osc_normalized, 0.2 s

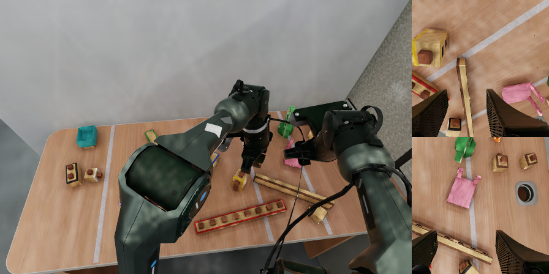R 253 -266 167, 34 -23 -91, -5 -97 23, 59. L 289 -141 117, -3 -25 -97, 86 -50 11, 40. Camera -31 33 657, 59 -6 -80, -10 -100 0

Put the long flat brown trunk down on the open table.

[-0.032, -0.099, 0.039, 0.099, -0.117, -0.286, -0.19, -0.028, -0.039, -0.158, 0.031, 0.055, 0.000, 0.25]
